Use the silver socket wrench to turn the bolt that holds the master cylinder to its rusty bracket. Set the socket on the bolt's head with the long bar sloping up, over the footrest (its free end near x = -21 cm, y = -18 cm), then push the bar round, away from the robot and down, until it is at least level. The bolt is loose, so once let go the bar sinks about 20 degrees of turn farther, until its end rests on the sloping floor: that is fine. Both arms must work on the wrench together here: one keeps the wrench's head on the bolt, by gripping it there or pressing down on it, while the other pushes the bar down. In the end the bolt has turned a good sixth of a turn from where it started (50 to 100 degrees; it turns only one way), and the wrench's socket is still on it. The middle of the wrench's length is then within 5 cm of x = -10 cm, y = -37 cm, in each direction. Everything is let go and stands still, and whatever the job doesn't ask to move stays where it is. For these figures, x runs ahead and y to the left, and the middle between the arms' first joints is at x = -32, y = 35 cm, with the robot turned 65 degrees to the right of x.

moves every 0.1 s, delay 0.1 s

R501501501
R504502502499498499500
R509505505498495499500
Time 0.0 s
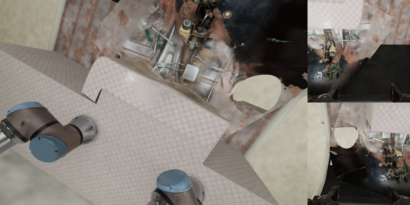C606 R561545192521587545409501542087 L401546273521587545410498544087

R515508509496491498500
R522513513495486497500
R528517517493482496500
R534523522492478495500
R539529527491474495500
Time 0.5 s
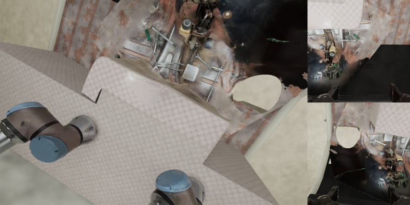C606 R566548195519588543405504532087 L401546273521587545410498544087

R543536532489470494500
R546544537489467494500
R548553542488463494500
R549562547487460493500
R548572551487457493500
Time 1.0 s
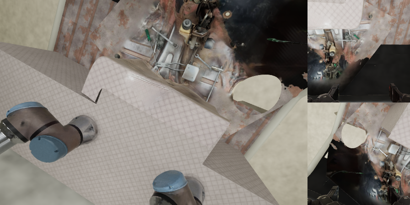C606 R579559205511592538401512500087 L401546273521587545410498544087

R546583555487454493500
R542593558487451494500
R537604560487449495500
R531614562488447495500
R522591548491459497500
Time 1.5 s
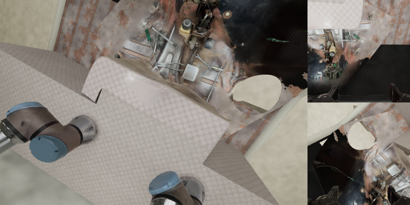C606 R593584221501596528413515453087 L401546273521587545410498544087

R516598547491457497500
R510607547491455498500
R504623549491450498500
R501601539493460499500
R495611538493457499500
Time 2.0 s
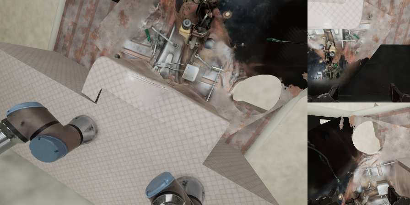C606 R598616235493598516445510417087 L401546273521587545410498544087

R488620536492455500500
R489597527494464500500
R483610527493460501500
R476621524493457502500
R479598518495465502500
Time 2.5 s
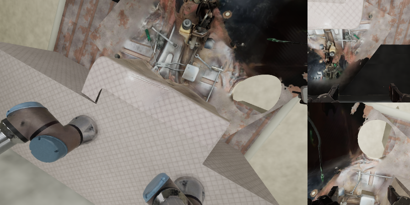C606 R595648245488599505485503401087 L401546273521587545410498544087

R472611515495461503500
R465619511494459503500
R470596507495467503500
R464606503495463504500
R458612498495461505500
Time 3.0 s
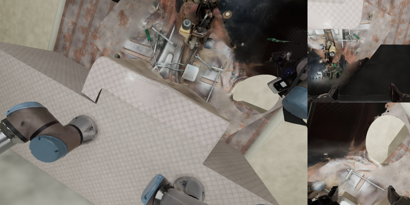C606 R587681250486599494525498403087 L401546273521587545410498544087

R451623493494457506500
R460598492496466505500
R457600487495466505500
R455599482495466506500
R451602477495464506500
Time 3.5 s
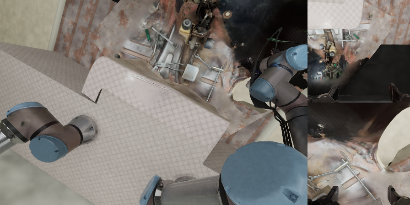C606 R575713248485597483559496420087 L401546273521587545410498544087

R449602473495464507500
R450597470495465507500
R453588469496468507500
R458576470496472506500
R464564473497477505500
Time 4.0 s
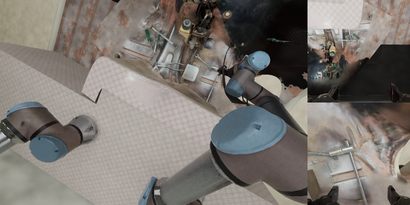C606 R560742241486595473584497446087 L401546273521587545410498544087

R471550477497482504500
R479536483498487503500
R487523489499492502500
R493513494499495501500
R496507497
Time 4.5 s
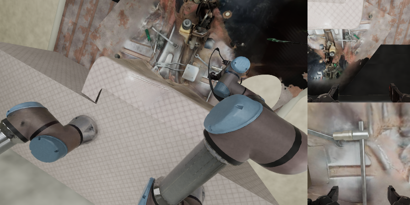C606 R552756234487594468592500462087 L401546273521587545410498544087

R498504499
R499502499
hold
hold
hold
R500507498500499500460
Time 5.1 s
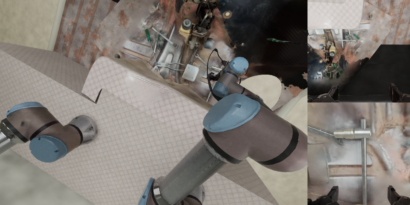C606 R551757234488594468593500463087 L401546273521587545410498544087

R500512496500498500460
R500517495500498500460
R501519494
R501519494500498500461
R501518494500498500476
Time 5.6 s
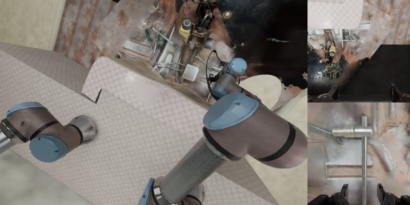C606 R551760233488594467594500465051 L401546273521587545410498544087

R501517494501498500484
R501516495501498500484
R501513496
R501511496
R501510497
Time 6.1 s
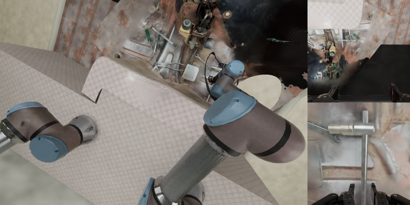C606 R551765231489594468594500467031 L401546273521587545410498544087

R501510497
R500509497
R500509497
R500508498
R500507498
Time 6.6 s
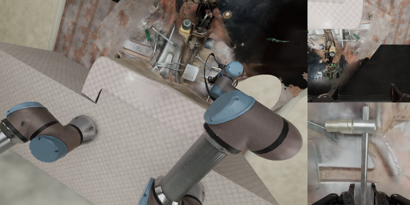C606 R551768230489594468594500467031 L401546273521587545410498544087

R500507498
R500506498
R500506498
R501505499
R501505499
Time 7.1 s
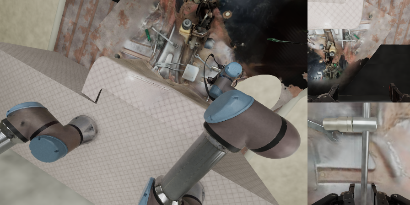C606 R551770229489594468594500467031 L401546273521587545410498544087

R501504499
R501504499
R500504499
R500504499
R500504499
